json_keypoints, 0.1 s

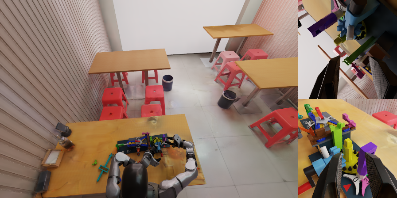R 346 -203 130, 49 83 -26, 86 -50 0, 27. L 286 -85 114, 72 -34 -61, -25 69 -68, 36. Camera -74 -67 1085, 67 -2 -74, -6 -100 -3
{"right": {"points": [287.3, -302.7, 161.3, 325.5, -190.7, 130.4, 366.0, -214.4, 130.3]}, "left": {"points": [199.3, -44.7, 187.3, 278.7, -66.1, 95.5, 292.5, -104.6, 133.4]}}

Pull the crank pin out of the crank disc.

{"right": {"points": [272.6, -299.5, 163.5, 284.6, -176.3, 131.5, 363.3, -216.7, 127.8]}, "left": {"points": [193.6, -8.5, 199.9, 249.0, -52.6, 99.0, 274.1, -80.7, 140.8]}}
